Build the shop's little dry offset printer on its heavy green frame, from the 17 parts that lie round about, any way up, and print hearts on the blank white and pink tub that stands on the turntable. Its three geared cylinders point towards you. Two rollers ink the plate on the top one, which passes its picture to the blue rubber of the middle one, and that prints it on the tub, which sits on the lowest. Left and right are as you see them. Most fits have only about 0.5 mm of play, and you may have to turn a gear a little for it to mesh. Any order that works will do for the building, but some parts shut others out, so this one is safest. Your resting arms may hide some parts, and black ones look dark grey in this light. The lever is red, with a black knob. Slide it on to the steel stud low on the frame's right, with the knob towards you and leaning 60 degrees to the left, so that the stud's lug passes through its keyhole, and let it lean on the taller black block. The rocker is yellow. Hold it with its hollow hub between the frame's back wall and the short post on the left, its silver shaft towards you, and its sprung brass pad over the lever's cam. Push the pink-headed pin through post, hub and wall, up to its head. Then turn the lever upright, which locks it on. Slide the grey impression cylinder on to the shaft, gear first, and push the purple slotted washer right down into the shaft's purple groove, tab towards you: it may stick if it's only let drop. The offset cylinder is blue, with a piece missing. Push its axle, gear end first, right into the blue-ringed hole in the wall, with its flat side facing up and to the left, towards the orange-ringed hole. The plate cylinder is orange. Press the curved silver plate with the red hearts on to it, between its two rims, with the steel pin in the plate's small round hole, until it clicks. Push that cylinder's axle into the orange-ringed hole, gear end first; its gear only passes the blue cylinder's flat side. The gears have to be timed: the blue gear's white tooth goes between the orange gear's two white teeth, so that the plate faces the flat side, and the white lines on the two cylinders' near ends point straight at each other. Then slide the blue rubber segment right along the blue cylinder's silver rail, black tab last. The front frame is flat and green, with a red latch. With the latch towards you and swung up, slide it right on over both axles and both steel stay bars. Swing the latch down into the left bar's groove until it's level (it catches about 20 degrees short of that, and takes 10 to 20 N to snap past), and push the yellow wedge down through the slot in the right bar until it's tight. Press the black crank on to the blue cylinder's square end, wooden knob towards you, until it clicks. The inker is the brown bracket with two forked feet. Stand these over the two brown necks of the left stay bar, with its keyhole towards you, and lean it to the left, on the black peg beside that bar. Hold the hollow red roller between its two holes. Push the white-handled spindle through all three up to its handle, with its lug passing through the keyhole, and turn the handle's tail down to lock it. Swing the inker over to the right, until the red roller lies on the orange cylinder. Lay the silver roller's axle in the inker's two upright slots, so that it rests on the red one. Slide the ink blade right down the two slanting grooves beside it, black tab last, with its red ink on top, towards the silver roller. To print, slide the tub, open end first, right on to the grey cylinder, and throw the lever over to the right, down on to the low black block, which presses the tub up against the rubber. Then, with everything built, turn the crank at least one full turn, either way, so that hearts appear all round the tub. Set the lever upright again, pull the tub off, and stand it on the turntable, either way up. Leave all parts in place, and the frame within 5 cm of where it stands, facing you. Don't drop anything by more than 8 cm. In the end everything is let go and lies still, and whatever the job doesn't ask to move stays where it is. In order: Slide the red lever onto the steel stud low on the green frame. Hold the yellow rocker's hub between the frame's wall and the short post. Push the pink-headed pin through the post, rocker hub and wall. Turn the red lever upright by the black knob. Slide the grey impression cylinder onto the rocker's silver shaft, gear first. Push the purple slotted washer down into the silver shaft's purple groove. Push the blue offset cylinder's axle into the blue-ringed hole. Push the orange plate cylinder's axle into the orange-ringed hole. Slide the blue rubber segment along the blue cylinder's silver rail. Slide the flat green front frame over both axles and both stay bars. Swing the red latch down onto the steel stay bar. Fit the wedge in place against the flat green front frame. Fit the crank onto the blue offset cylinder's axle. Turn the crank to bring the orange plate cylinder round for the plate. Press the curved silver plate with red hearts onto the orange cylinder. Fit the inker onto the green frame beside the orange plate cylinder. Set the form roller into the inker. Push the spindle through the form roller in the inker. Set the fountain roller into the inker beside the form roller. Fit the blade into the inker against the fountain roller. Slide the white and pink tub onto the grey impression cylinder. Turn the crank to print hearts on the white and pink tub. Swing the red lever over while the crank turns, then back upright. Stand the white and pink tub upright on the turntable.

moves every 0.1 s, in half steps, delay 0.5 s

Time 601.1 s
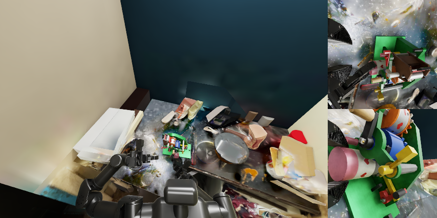C545 R524786383487541590583555487061e600775273 L483747361551576539586453479037e393727289

R495500480
R497500483
R497500483
R497500483
R495502484
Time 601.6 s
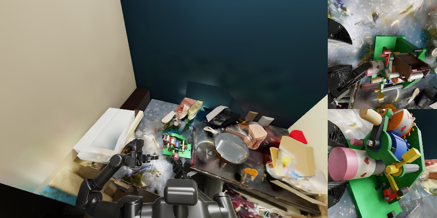C545 R524786378488541590583555486061e600775270 L483747361551576539586453479037e393727289

R496502486
R496500486
R497500488
R497500488
R497502488
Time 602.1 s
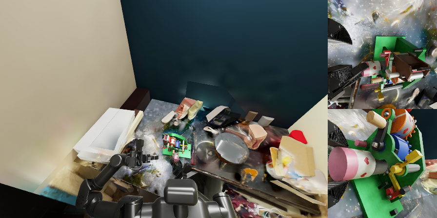C545 R523786375488541590583555487061e600775268 L483747361551576539586453479037e393727289

R497500488
R497500488
R497500488
R496502486
R496502486
